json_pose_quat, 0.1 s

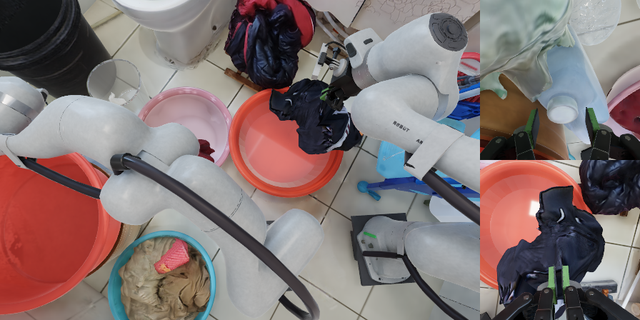R 425 28 414, 19 19 -96, 93 -35 12, 10. L 362 828 240, -20 -19 -96, 67 -74 0, 62. Camera 102 307 1069, 22 -3 -98, -6 -100 2
{"right": {"position": [0.425, 0.028, 0.414], "rotation": [0.023, -0.810, -0.570, -0.135], "gripper": 0.010}, "left": {"position": [0.362, 0.828, 0.240], "rotation": [0.052, 0.925, 0.354, -0.130], "gripper": 0.062}}

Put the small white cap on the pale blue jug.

{"right": {"gripper": 0.000}, "left": {"position": [0.362, 0.828, 0.239], "rotation": [0.052, 0.925, 0.355, -0.130]}}
